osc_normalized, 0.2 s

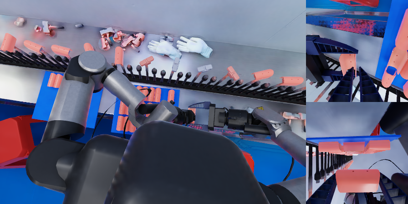R 240 -132 100, -8 91 -41, -100 -9 0, 76. L 237 -113 115, 27 -45 -85, -10 87 -49, 12. Camera 122 20 864, 18 4 -98, 23 -97 0

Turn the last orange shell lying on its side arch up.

[0.000, 0.000, 0.000, 0.000, 0.000, 0.000, -0.33, -0.003, 0.004, 0.060, 0.045, -0.003, 0.002, 0.13]
